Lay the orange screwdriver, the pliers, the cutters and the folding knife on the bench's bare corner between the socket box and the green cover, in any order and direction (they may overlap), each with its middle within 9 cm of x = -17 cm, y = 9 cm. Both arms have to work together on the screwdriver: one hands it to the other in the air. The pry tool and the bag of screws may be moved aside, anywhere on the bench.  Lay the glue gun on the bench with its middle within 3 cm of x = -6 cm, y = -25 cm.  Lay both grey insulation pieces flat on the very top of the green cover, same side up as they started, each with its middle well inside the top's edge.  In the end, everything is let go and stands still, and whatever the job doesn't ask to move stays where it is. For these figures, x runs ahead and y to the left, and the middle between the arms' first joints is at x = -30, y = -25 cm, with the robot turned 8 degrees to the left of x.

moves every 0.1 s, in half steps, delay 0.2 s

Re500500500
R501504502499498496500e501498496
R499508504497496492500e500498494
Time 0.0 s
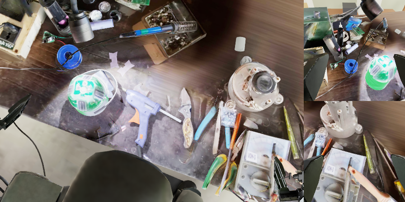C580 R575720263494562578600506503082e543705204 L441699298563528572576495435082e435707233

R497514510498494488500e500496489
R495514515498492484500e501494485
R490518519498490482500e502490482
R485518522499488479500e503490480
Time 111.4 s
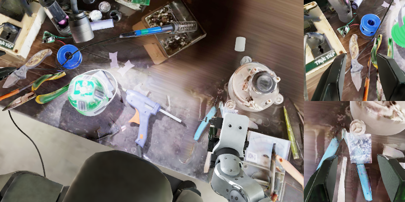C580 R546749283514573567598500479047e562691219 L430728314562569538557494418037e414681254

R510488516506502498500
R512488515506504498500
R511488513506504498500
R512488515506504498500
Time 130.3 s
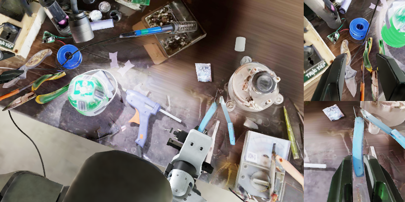C580 R531743280534555576591501458012e549704216 L435727312566569529545493411036e414680255

R484486503498476501490 L526498489501518502500
R482486502498472501490 L531496485499522503500
R477486502499470503490 L533496484499522503500
R479488501499470503490 L535496484499522503500
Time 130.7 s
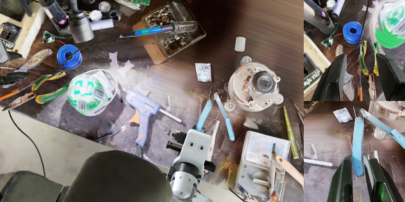C580 R528740280525556579595500470012e553701216 L439726311569569523537494407036e414680255

R479488501499470503490 L535496484500522500500
R477490502499470503490 L535496484500522500500
R477490502498470501490 L533496484501522502500
R479492501500470500490 L535496484499524503500
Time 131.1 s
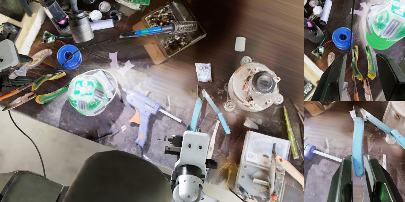C580 R525739280509557582599501488012e557697217 L445725308571569515526494404036e414679257

R485494501501480502490 L524496489499516503500
R487494500501480502490 L523498488499516503500
R484488503500478500490 L526498484499516503500
R484486503500474500490 L532496482499520503500
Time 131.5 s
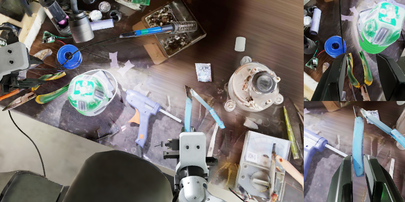C580 R522739280496557582600502503012e560694218 L449724307571570507516494402036e414678258

R486490503500480500490 L525498487500516500500
R490494501500480500490 L523498488501516502500
R485492501501478502490 L527498486501516502500
R485490501500476500490 L532496482499520503500
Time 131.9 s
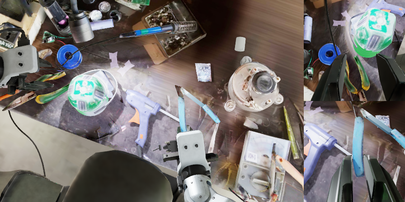C580 R519737280485557581598501517012e562691219 L454724305571570501507494400036e414677259

R488490502500480500490 L525498487499514503500
R489490504502480499490 L524498485499514503500
R488490502503478501490 L526498484501516502500
R486488503502476499490 L533496484501518502500
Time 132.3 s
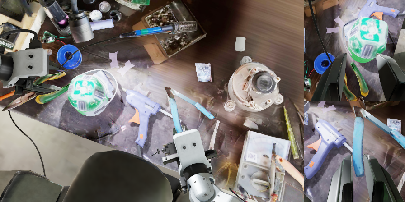C580 R517737279474558578595502530012e564689220 L458723302570571494498494400036e415677261

R491488503502480499490 L526498484501516502500
R491488503502480499490 L526500484499514503500
R488488502502478499490 L526500484501516504500
R489488504504476499490 L530498483501516504500
